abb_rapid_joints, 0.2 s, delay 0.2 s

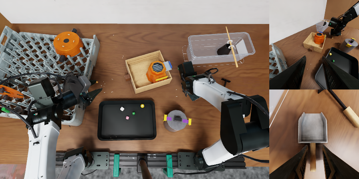R joints 13 105 55 -31 29 72, 334 -267 20, 23 -45 -86, -89 -46 0, 36. L joints 17 61 40 -28 61 45, 279 187 208, 57 -73 -38, -79 -62 1, 39. Camera 64 35 789, 33 1 -94, 1 -100 0
T_ROB_R: MoveAbsJ [13.3,104.6,54.8,-31.4,29.3,72.3], vmax, fine, tool0;
T_ROB_R: g_MoveTo 35.7;
T_ROB_L: MoveAbsJ [17.4,61.5,39.7,-27.7,61.2,45.2], vmax, fine, tool0;
T_ROB_L: g_MoveTo 38.8;

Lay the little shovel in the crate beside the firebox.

T_ROB_R: MoveAbsJ [13.3,104.8,54.7,-31.0,28.6,71.8], vmax, fine, tool0;
T_ROB_R: g_MoveTo 35.4;
T_ROB_L: g_MoveTo 40.0;
